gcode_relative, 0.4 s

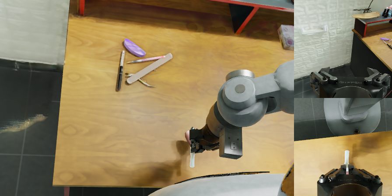R 249 -143 47, -2 0 -100, 20 98 0, 6. L 298 588 283, 72 -39 -57, -47 -88 1, 102. Camera 5 197 849, 44 -25 -86, -11 -97 22

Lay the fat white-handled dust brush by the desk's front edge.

T1 G91 G1 X-3.0 Y-1.4 Z-13.5 A0.0 B0.0 C0.1 S0.0
